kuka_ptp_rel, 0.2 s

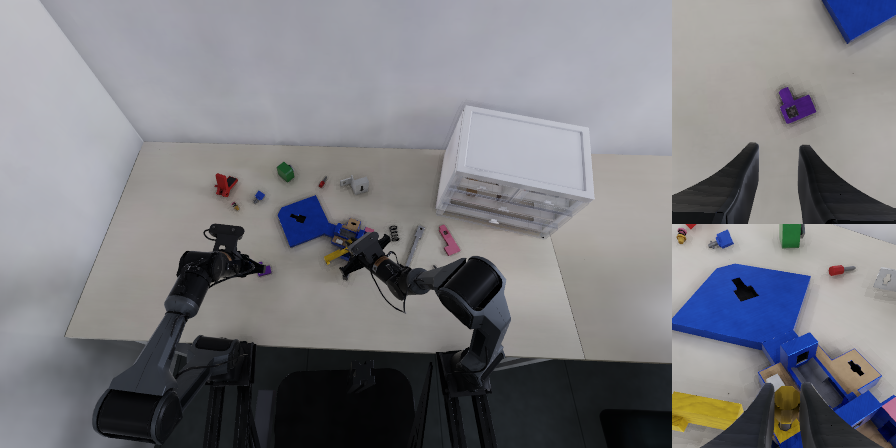R joints 38 108 -34 7 -42 -2, 314 -7 83, 67 56 -48, 64 -77 0, 13. L joints -8 58 -35 -1 48 3, 214 275 164, 38 -4 -92, -12 -99 -1, 21. Camera -93 13 992, 46 2 -89, 3 -100 -1

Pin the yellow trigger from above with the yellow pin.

R: PTP_REL {A1 0.03, A2 1.43, A3 0.21, A4 -0.21, A5 -1.59, A6 0.28}
R: GRIP(0.0)
L: GRIP(20.8)
